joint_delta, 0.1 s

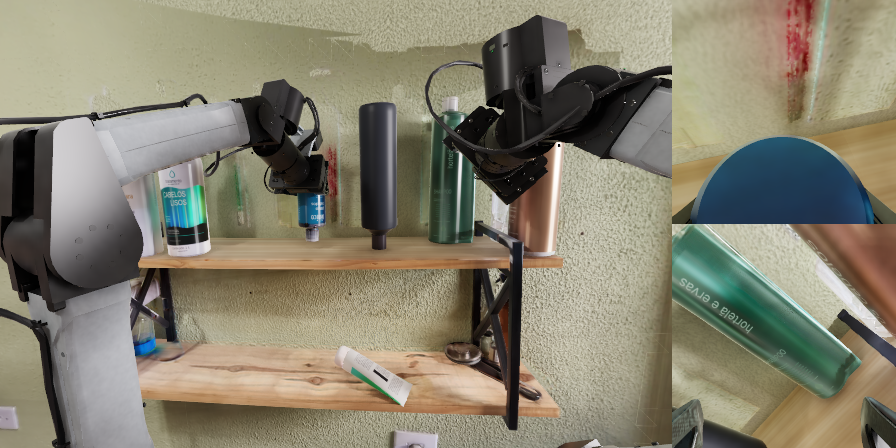R joints 23 47 76 -38 37 53, 253 -234 456, 96 -26 -14, -27 -64 -72, 80. L joints -26 89 106 -43 -8 -4, 413 49 413, 85 -28 -45, -31 -95 0, 57. Camera -234 5 444, 99 -1 -16, -1 -100 -2

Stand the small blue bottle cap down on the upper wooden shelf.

R503510497494501503499 L497487491506497502484
